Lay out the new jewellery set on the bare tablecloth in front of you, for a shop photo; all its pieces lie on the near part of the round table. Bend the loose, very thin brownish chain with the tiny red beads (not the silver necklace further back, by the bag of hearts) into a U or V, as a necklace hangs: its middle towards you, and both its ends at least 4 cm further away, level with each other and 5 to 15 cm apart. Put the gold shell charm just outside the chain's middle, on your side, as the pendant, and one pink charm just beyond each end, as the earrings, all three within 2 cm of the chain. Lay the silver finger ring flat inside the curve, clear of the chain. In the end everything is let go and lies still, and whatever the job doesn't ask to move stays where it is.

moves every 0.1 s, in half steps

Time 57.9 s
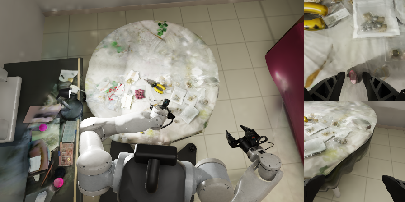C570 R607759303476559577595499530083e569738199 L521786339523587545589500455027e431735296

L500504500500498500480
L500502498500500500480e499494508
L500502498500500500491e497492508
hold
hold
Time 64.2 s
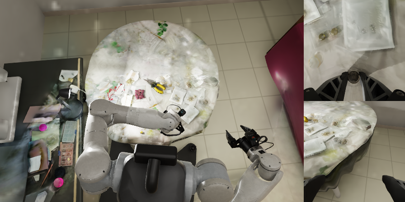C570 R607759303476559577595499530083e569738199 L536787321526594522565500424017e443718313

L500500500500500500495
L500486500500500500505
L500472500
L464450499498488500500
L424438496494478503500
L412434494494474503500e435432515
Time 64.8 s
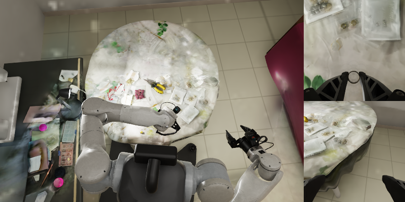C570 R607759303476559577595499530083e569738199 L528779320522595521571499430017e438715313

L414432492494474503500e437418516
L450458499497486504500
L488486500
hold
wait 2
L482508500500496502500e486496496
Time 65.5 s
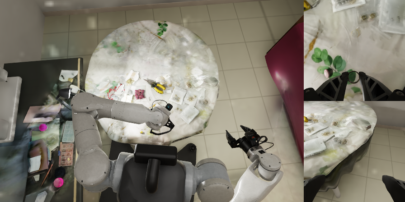C570 R607759303476559577595499530083e569738199 L517771319517596521579499439017e428704315

L435532501495484505500e455484488
L385558498491468509500e423470475
L364564491489460509500e412464466
L377552483491462505500e421466461
L419530485494474503500e448478471
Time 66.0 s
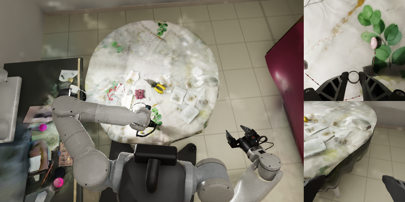C570 R607759303476559577595499530083e569738199 L489783318506598517593500464017e413698309

L467512491498492502500e480492487
L494502497
hold
hold
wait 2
L502504500
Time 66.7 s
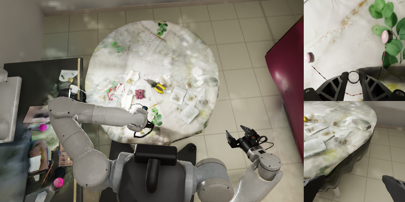C570 R607759303476559577595499530083e569738199 L487784317506598517594500466017e410697307

L502508500
L502512500
L500512500
L500508500
L500504498498500500514e505490507
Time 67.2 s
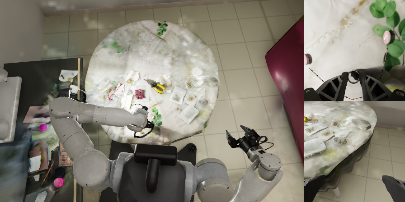C570 R607759303476559577595499530083e569738199 L487786317506598516594500466019e411698307

L500502498498500500512e505490507
L500500502500500500507
hold
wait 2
L500486500
L500470500
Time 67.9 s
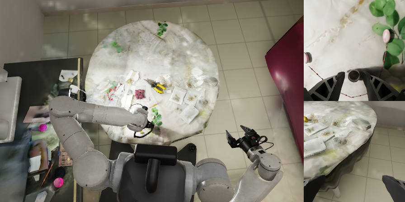C570 R607759303476559577595499530083e569738199 L487785317506599516594500466028e411696308

L502476502
L502492500
hold
hold
L494498501498514502512
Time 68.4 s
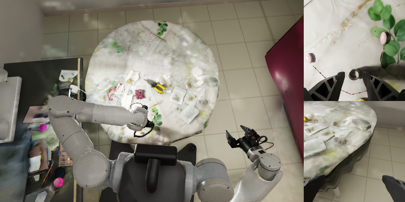C570 R607759303476559577595499530083e569738199 L487783317506599515593500464030e410694308

L486498502495528505512
L483496506497532506507
L483498506497532504500
L483498504495532505500
L483498504495530505500
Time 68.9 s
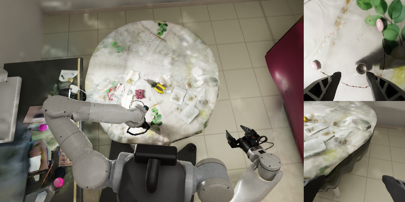C570 R607759303476559577595499530083e569738199 L483782317506599510578502438039e408691307

L489498505498518502500
L489502505497516504500
L487502504497522504500
L489500505497520504500
L490500503497518504500e502480502
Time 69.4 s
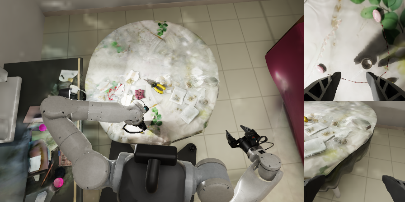C570 R607759303476559577595499530083e569738199 L481782318504600506566502425039e407690306

L492500503498518502500e503476505
L490500503498518502500
L490502503497514504500
L492502503497514504500
L494500503498514502500e511470508
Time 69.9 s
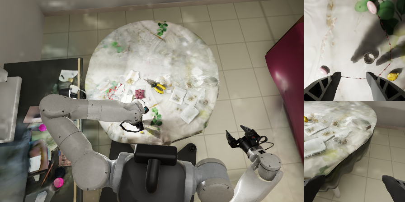C570 R607759303476559577595499530083e569738199 L479782318503600503554501416039e407686306

L494500503498514502500e513462510
L489500507499516504500
L492502501498512502500
L494502501498510502500e511474506
L492502501498512502500e517464510
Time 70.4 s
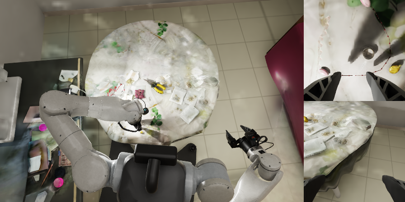C570 R607759303476559577595499530083e569738199 L477783318502600501543500410039e410680308

L491500507499516504500
L490502503497514504500
L494500501498510502500
L496500501e513474506
Le515474506
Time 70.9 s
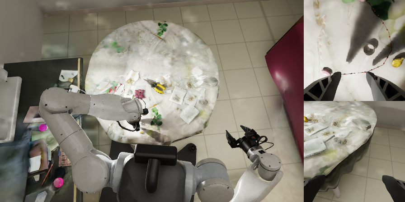C570 R607759303476559577595499530083e569738199 L476783319500600499535499406039e412676309

L497498504
hold
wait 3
L498504500
L496506499
L496508499e519474507
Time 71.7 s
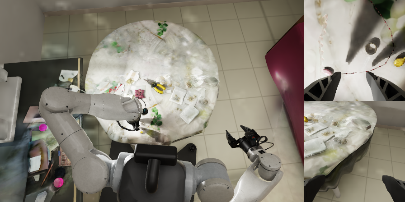C570 R607759303476559577595499530083e569738199 L476784319500600500535499406039e413674309

L496508497e527466510
L495502503
L498504500
L500506500e525476509
L500508500e531472510
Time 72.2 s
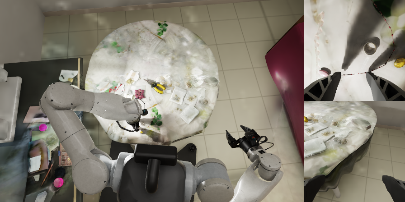C570 R607759303476559577595499530083e569738199 L475785319500600499535499406039e418669311

L497506504
L498506502
L500506500e519486507
L500508498e525482508
L498504502
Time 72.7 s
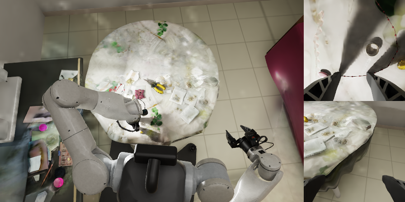C570 R607759303476559577595499530083e569738199 L475787319500600500535500406039e422665313

hold
hold
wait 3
L500494500
L500488500
L500476498
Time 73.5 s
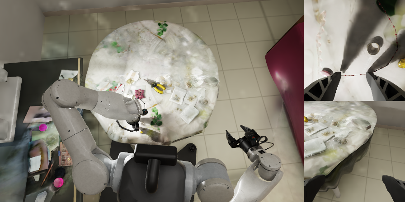C570 R607759303476559577595499530083e569738199 L475785319500600500535500406039e422664312

L500468498e508464489
L502478498e511470493
L500494500
hold
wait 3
L469468490
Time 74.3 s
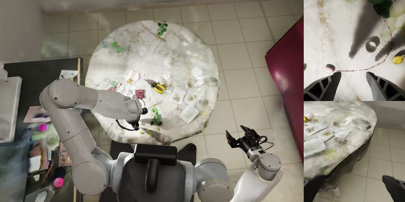C570 R607759303476559577595499530083e569738199 L474781319500600500535500406039e422658309

L438436483
L428420482
L428422478e444428406
L459454488e480448443
L488484498
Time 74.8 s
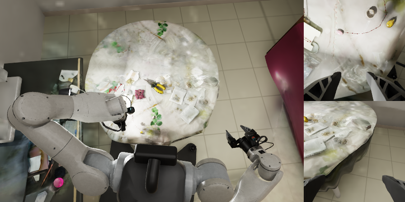C570 R607759303476559577595499530083e569738199 L460766315500600500535500406039e409646293

hold
hold
hold
hold
hold
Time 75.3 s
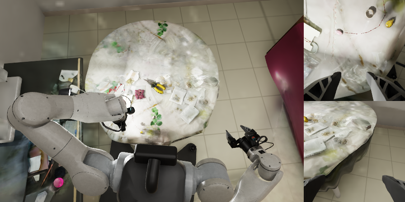C570 R607759303476559577595499530083e569738199 L460766315500600500535500406039e409646293

hold
hold
hold
hold
hold
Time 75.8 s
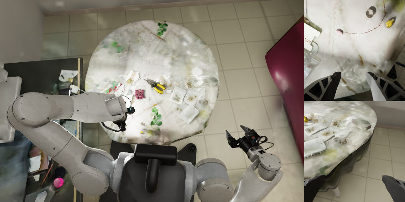C570 R607759303476559577595499530083e569738199 L460766315500600500535500406039e409646293

hold
hold
hold
hold
hold
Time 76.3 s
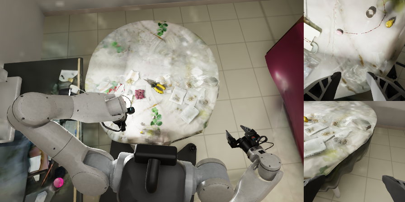C570 R607759303476559577595499530083e569738199 L460766315500600500535500406039e409646293

done
